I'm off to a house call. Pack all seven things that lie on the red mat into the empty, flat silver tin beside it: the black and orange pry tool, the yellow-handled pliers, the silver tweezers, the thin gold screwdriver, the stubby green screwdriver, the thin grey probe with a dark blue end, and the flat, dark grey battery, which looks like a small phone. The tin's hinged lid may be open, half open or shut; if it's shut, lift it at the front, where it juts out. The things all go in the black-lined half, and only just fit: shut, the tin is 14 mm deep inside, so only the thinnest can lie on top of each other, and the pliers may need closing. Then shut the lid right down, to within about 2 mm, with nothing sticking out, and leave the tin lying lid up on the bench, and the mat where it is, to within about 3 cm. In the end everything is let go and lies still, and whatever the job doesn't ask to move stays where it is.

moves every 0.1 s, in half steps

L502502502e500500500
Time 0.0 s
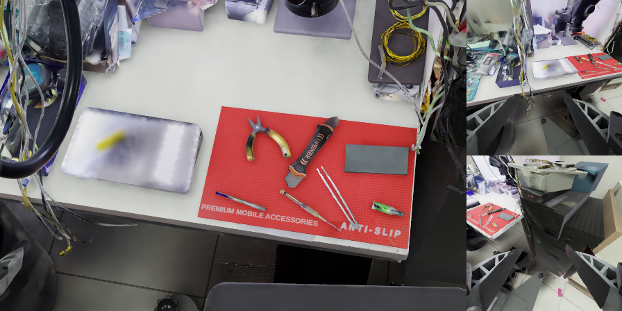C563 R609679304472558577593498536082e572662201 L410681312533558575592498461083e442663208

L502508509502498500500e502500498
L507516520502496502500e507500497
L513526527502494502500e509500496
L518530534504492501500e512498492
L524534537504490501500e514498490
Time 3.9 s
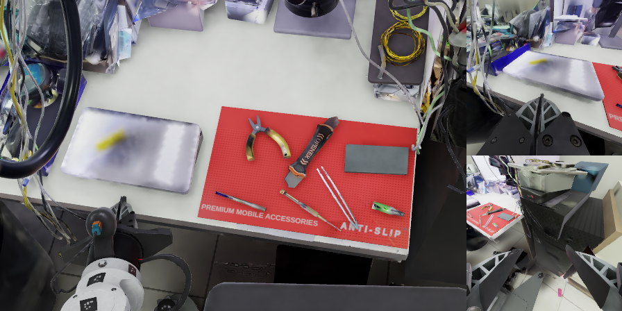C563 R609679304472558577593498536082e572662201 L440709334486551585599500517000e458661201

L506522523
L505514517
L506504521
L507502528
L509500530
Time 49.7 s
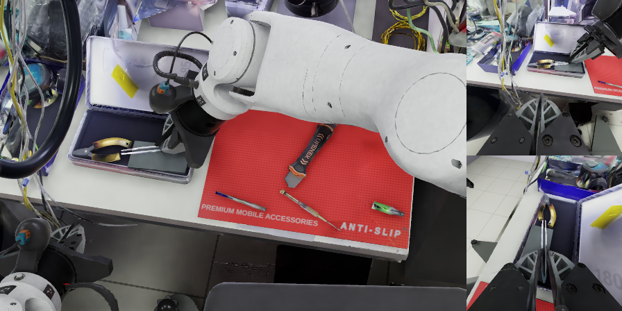C563 R452709354438579495491500600010e540615308 L429697320503564577600499497000e452655194

hold
hold
hold
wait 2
R500488500
R500476500
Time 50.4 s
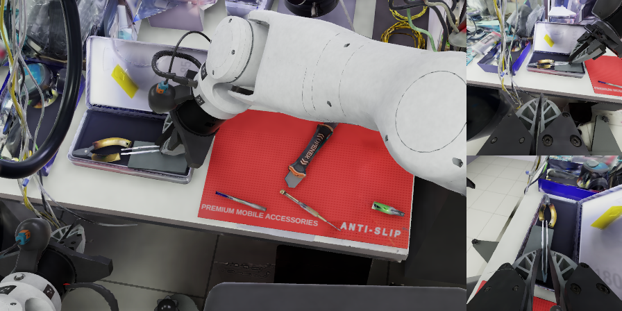C563 R452708353439579495491500600015e540614308 L429697320503564577600499497000e452655194

R500468502
R500468502
R498468502
R498480502
R498492502
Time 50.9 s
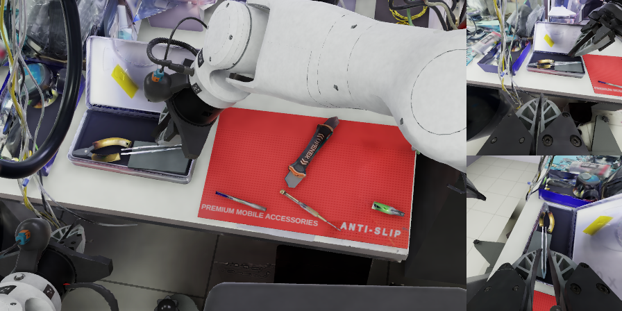C563 R452702353439579495491500600015e542609309 L429697320503564577600499497000e452655194

hold
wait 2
R500498502500502502500e504502501
R498500502499506506500e512502502
R496504499500512512500e520504504
R494506497499516516500e530506504
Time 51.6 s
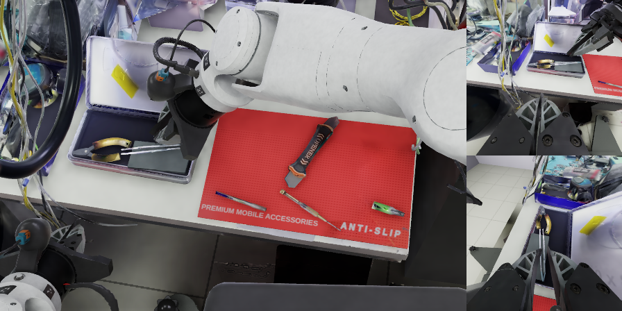C563 R452702354434575499498499600015e546610310 L429697320503564577600499497000e452655194

R499506496497522518500e538508505
R498502498494530521500e546510505
R505500495494534521500e552510504
R515498497492540521500e559510501
R525496497490544521500e561510499
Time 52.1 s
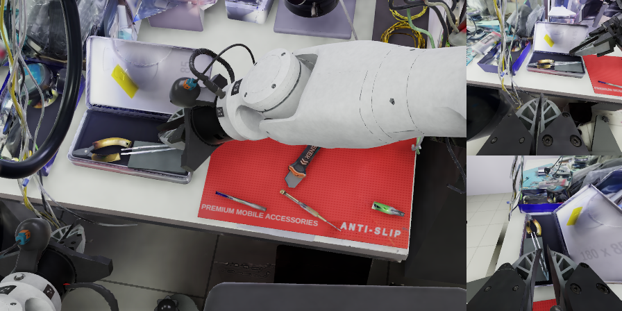C563 R454701356425563520530505595015e558612310 L429697320503564577600499497000e452655194

R538496495489546516500e562510495
R549498491487548514500e562510493
R556498486486548512500e561510489
R563502479482546507500e559510489
R566502476483544503500e554508486
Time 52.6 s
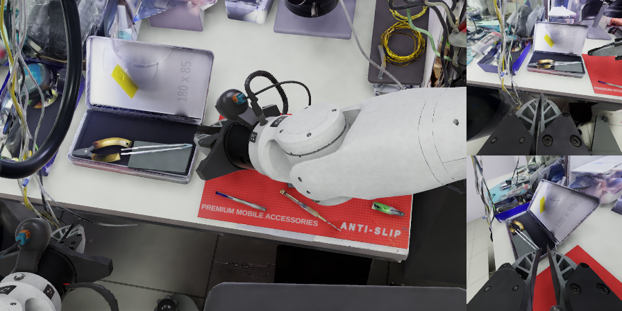C563 R470701356435560546568519571015e574614308 L429697320503564577600499497000e452655194

R564504471484540501500e547506486
R559506468484532501500e541506485
R550506471486526499500e535506488
R539504477490520498500e524504490
R520500481494510499500e513502494
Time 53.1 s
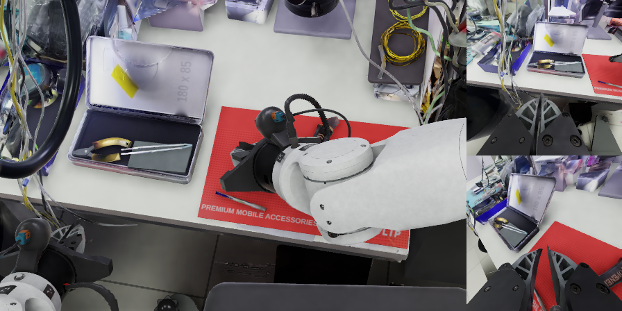C563 R483703349449567554583525549015e582615305 L429697320503564577600499497000e452655194

R508500491e507502497
hold
hold
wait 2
R501502506500506500500e493502503
R506506523500518498500e476498510
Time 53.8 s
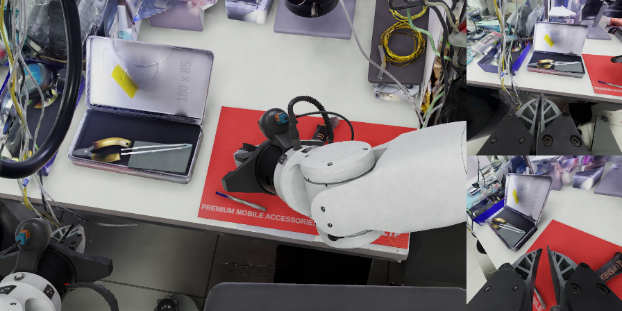C563 R484703350451568555586525545015e581615306 L429697320503564577600499497000e452655194

R513512539501534494500e452494517
R527514550500548490500e433490522
R540516548499558486500e419486521
R554514539499564482500e407484517
R560510515499568482500e402484512
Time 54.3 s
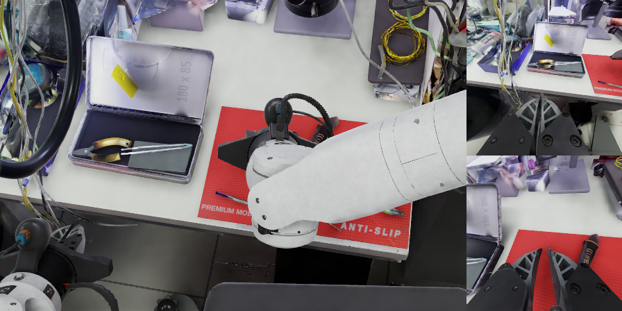C563 R495708359493572569599514495015e563612310 L429697320503564577600499497000e452655194

R562504493499570482500e404484504
R554496471499564482500e409484499
R542492461499554484500e422484494
R530492461498542487500e440488493
R517492477499526494500e464492495
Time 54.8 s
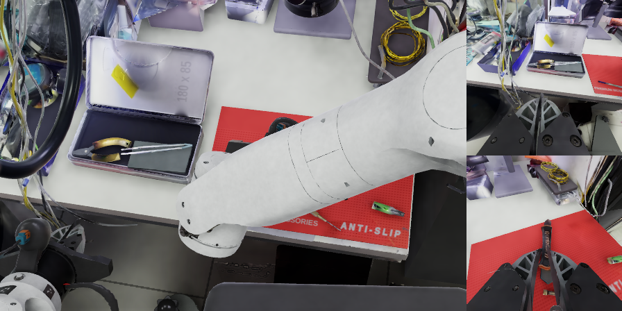C563 R507708350536572559585500447015e544609310 L429697320503564577600499497000e452655194

R505494495500510498500e486496497
R502496502
hold
hold
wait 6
R502504502502500500530
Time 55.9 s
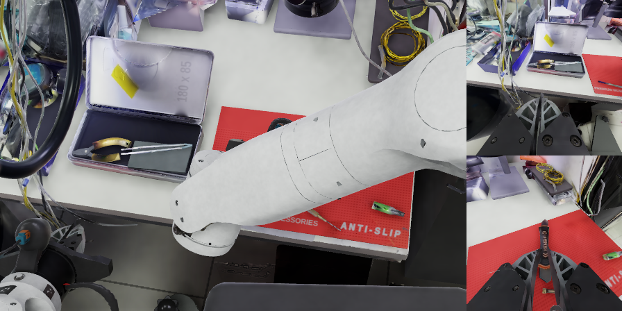C563 R508707350538572558584500445015e542609309 L429697320503564577600499497000e452655194

R503508505500500500530
R503512505500498500518
R504512503
R506512501
R504510503
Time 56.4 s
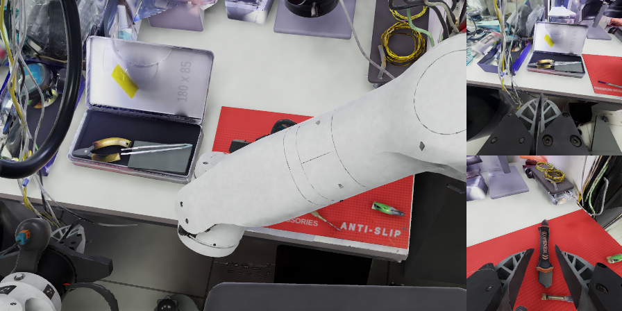C563 R509709351538571559584500446044e543610309 L429697320503564577600499497000e452655194

R502508502
R502510500
R500510500
R500510500
R500510500
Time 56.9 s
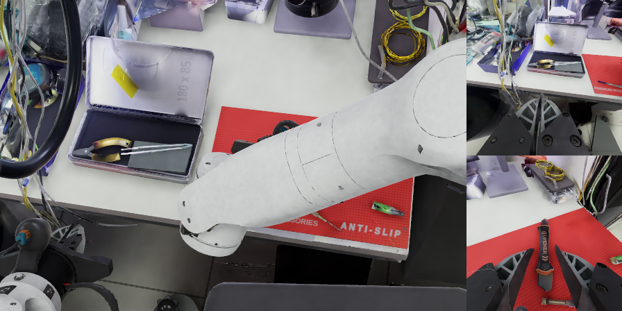C563 R509711352538571559584500445044e543611309 L429697320503564577600499497000e452655194

R500512500
R498512500
R498510498
R498510498
R498506500
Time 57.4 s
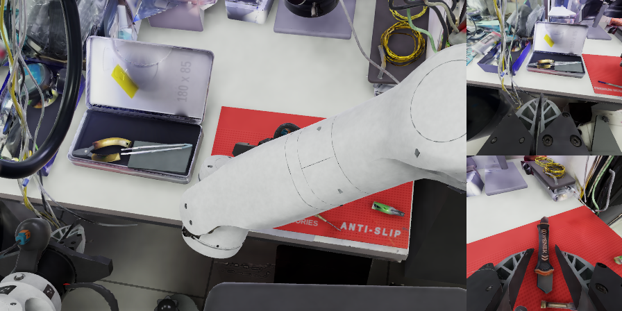C563 R509713352538571559584500445044e542613309 L429697320503564577600499497000e452655194

R498504500
hold
hold
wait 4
R500500500500500500460
R500500500500500500460
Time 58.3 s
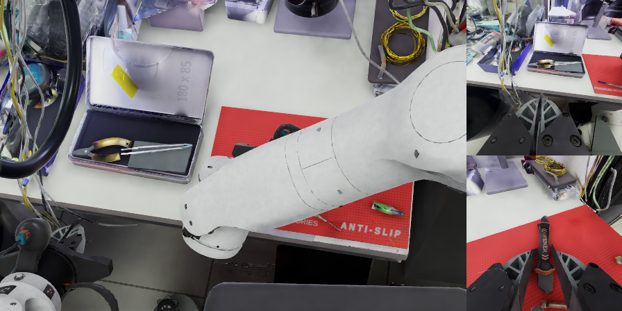C563 R509713352538572559584500446031e542613309 L429697320503564577600499497000e452655194

R500500500500500500470
R500500500500500500473
R500500500500500500473
R500500500500500500473
R500488500
R500476500
R500468500
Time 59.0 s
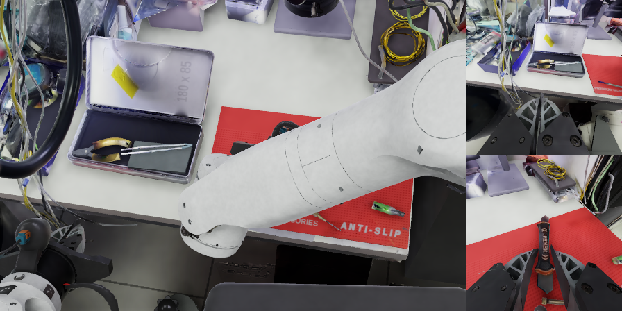C563 R509710352538571559584500446028e543611309 L429697320503564577600499497000e452655194

R502468500
R502468500
R502468498
R502468498
R502476500
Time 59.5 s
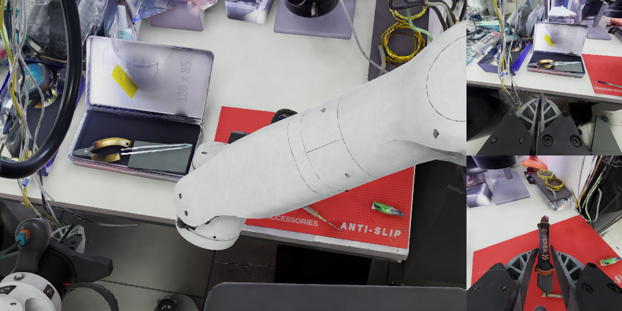C563 R509703352538571559584500446028e544606310 L429697320503564577600499497000e452655194

R502488500
R502496498
hold
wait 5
R495498507500496502490e504500501
R478494529503484505490e510502502
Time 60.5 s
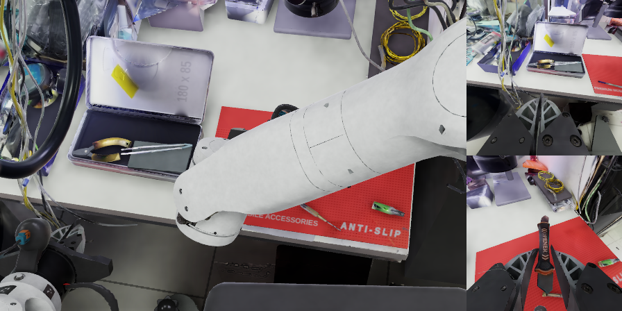C563 R508702353535572560586501448028e546605310 L429697320503564577600499497000e452655194

R455488557511470508490e518506503
R433482573514458511490e526512503
R418476578516448511490e536514503
R411468575518442512490e542514504
R407464562518436512490e546516503
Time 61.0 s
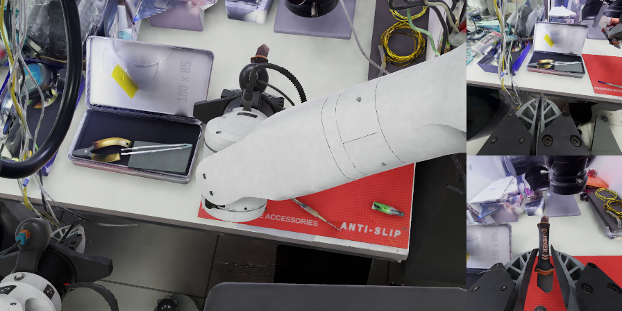C563 R487695372496563578599514494028e553607311 L429697320503564577600499497000e452655194

R412464545517434507490e551516499
R422470524516436503490e549518499
R436478506512440500490e545518496
R452488493509446496490e543516496
R470496486507454493490e538514495
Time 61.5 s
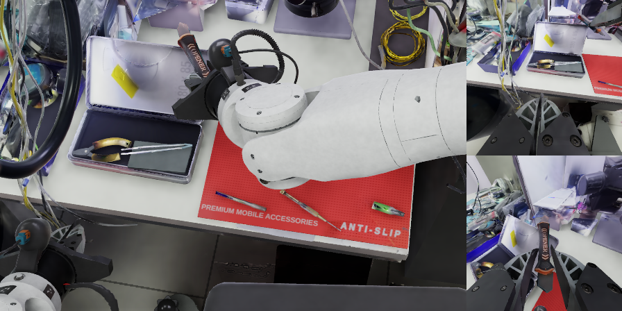C563 R470688375453554570586511550028e565611310 L429697320503564577600499497000e452655194

R483504485503462493490e532512494
R494508487501472492490e523510494
R499506494501486496490e513506496
R501504496e504504499
hold
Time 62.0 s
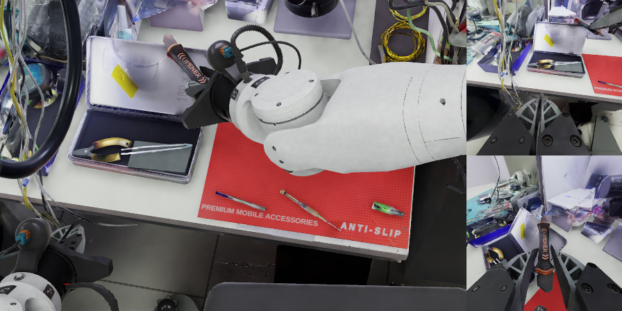C563 R468689373444555562577507563028e569612309 L429697320503564577600499497000e452655194

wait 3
R490502498502496498490e496502501
R471502501504488499490e486506501
R449504503505478497490e471512503
R435508502505470495490e459518502
R425512498505464493490e451522501
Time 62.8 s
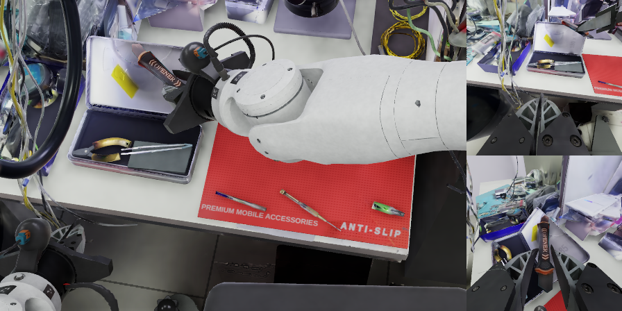C563 R458690372436555554566503575028e565614310 L429697320503564577600499497000e452655194

R426522492502462488490e443526500
R433530488501464486490e438526496
R446536484497468485490e438526493
R461540480493472484490e441526489
R473538481493476484490e445522488
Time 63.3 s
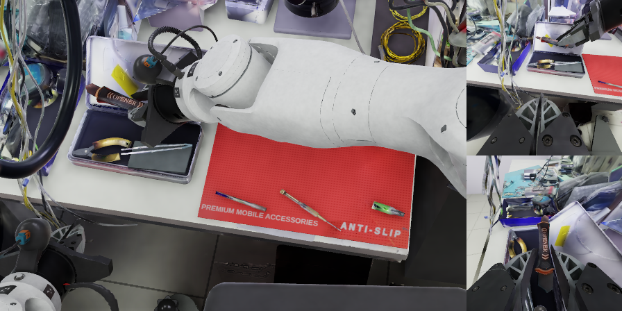C563 R443698367429564529537498593028e550621308 L429697320503564577600499497000e452655194

R483534483493482484490e454518487
R490526486492488488490e463514489
R496514491495496495490e479508494
R498506498e492502499
hold
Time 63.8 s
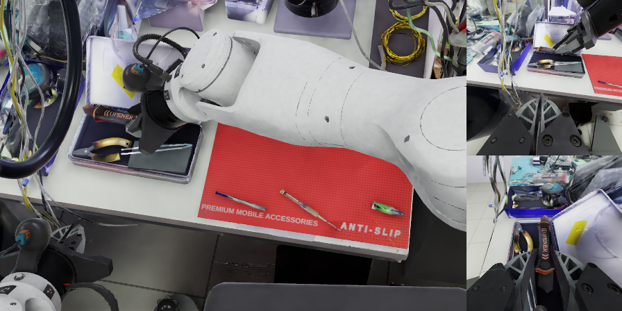C563 R440704363433572519527500596028e542624306 L429697320503564577600499497000e452655194

hold
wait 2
R500514502e489508496
R500538502e476522487
R500544498e474528485
R500526498e485516491
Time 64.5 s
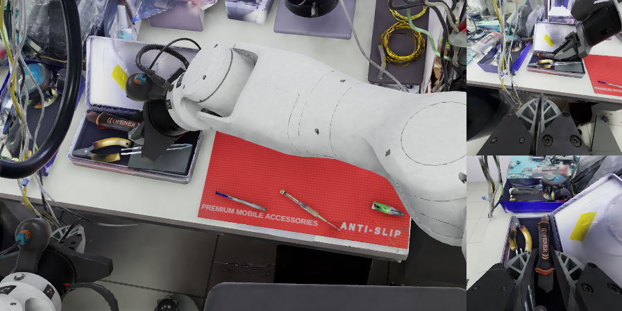C563 R440709363433572519528500596028e539627305 L429697320503564577600499497000e452655194

R500506500
hold
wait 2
R500500500500498500514
R500500500500498500505
hold
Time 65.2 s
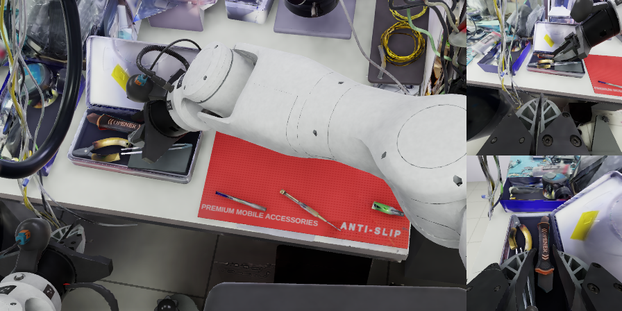C563 R440710363433572519527500596034e539627304 L429697320503564577600499497000e452655194

hold
hold
hold
hold
R498488498
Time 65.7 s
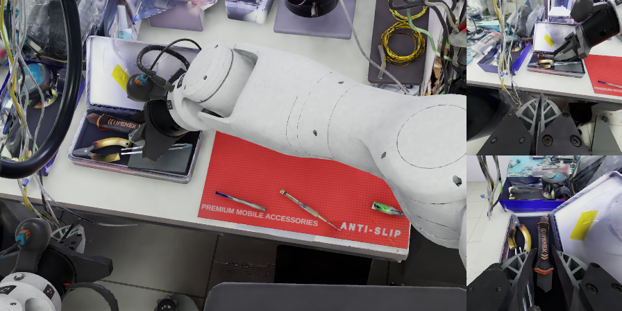C563 R440710364433572519527500596033e539627304 L429697320503564577600499497000e452655194

R498476498
R500468502
R502468502
R500470502
R500470502
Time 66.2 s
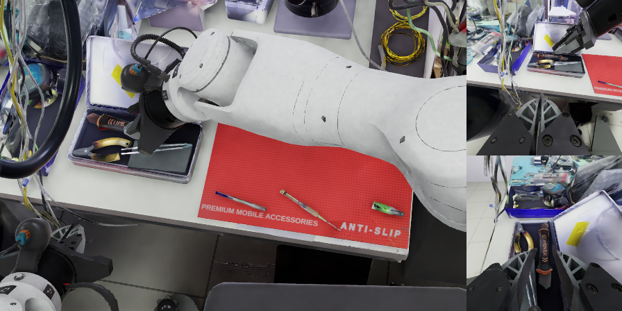C563 R440703363433572519527499596033e542623306 L429697320503564577600499497000e452655194

R500470500
R502468500
R500468500
R500470502
R500482502
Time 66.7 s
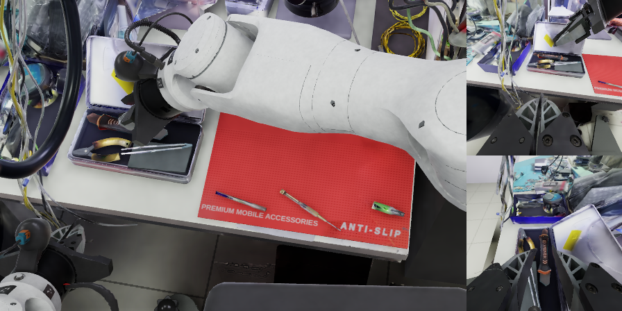C563 R440696363433572519526499596033e545619308 L429697320503564577600499497000e452655194

R502494502
hold
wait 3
R502500498e502498500
R509502498504500499500e511492504
R519506495511496498500e523486506
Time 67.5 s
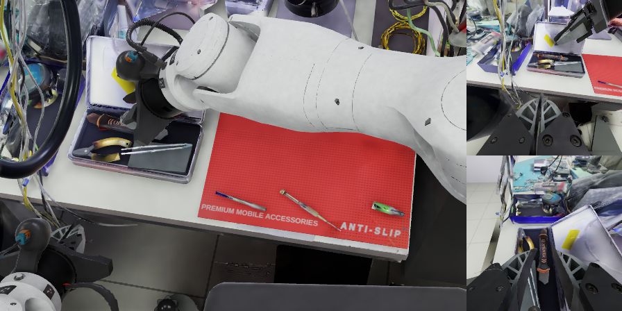C563 R441696363433571520526497596033e547617309 L429697320503564577600499497000e452655194

R533510488513494498500e535478509
R546518482513496498500e545472510
R562524473513496498500e551466508
R578530462509498498500e558460507
R596534453505502497500e562456504
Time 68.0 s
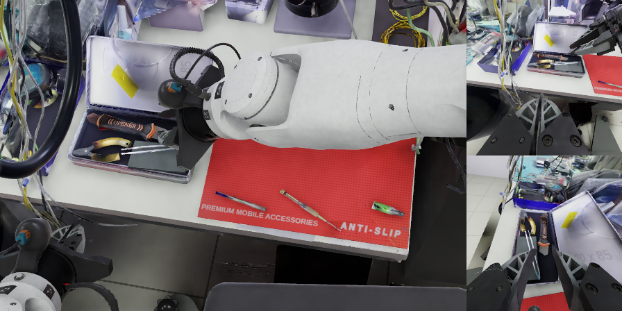C563 R454700359433569526525487596033e558611311 L429697320503564577600499497000e452655194

R610534445502506498500e565454498
R621534439498512500500e568454494
R626530434492518500500e567456490
R627522430489522502500e564456485
R623514429489526502500e558458482
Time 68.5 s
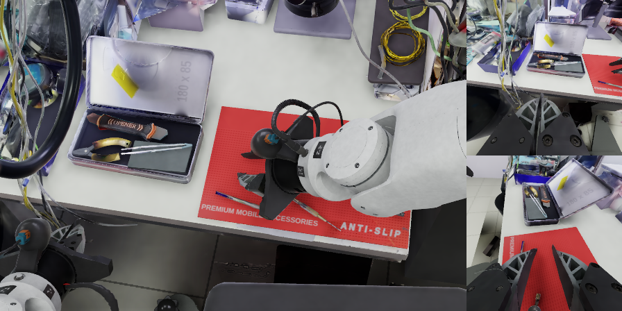C563 R484707345436569534538490592033e575599309 L429697320503564577600499497000e452655194

R612510432487528502500e552464481
R597504437487528502500e546470480
R579500446488524500500e538474483
R559498458490518500500e529480485
R535496476496512501500e518488491
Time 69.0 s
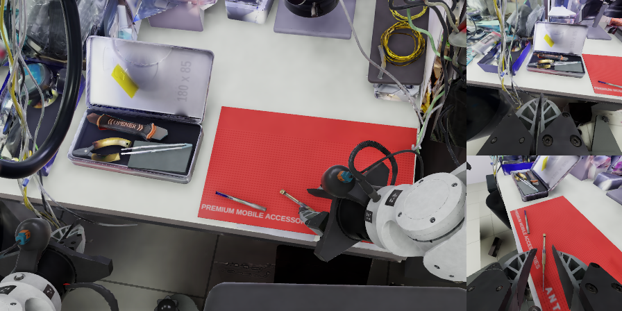C563 R507707330444572541558499581033e586592304 L429697320503564577600499497000e452655194

R514498490e507496497
R503500496
hold
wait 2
R497512504e495510503
R492536509e484530511
